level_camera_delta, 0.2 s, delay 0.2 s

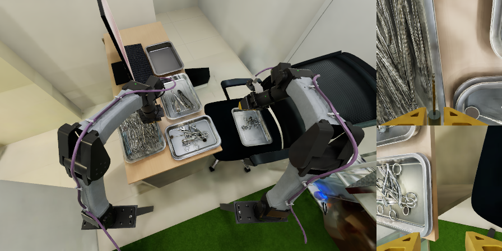R 250 570 379, -56 82 14, 82 51 28, 29. L -156 634 346, 0 99 11, 96 -3 29, 8. Camera 736, 0 89 45, 100 0 0

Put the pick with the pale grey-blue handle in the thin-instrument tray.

R500500500500500500499 L452511516499494495495
